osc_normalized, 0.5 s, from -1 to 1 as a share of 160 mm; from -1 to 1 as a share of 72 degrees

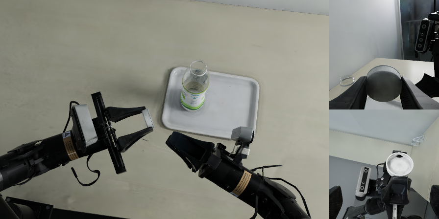R 189 -46 305, 37 92 15, 22 7 -97, 99. L 222 23 295, 48 -88 4, -87 -48 -14, 38. Camera 5 -55 953, 35 6 -93, 16 -99 0

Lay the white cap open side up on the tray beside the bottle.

[-0.003, 0.000, 0.006, 0.001, 0.002, 0.002, -1.00, -0.018, -0.031, 0.000, -0.007, -0.026, -0.031, 1.00]
